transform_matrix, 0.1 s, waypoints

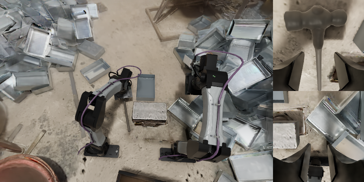R 257 -241 283, 48 0 -87, 0 -100 -1, 34. L 325 120 59, 31 6 -95, 22 -98 1, 60. Camera -142 5 919, 52 3 -85, 6 -100 0
right matrix: 0.875 -0.002 0.484 0.257 -0.005 -1.000 0.004 -0.241 0.484 -0.006 -0.875 0.283; gripper: 0.034
left matrix: 0.926 0.220 0.306 0.325 0.213 -0.975 0.056 0.120 0.311 0.013 -0.950 0.059; gripper: 0.060

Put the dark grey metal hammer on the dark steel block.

right matrix: 0.876 0.009 0.483 0.257 0.004 -1.000 0.013 -0.240 0.483 -0.010 -0.876 0.282; gripper: 0.035
left matrix: 0.914 0.254 0.316 0.327 0.238 -0.967 0.089 0.125 0.328 -0.006 -0.945 0.050
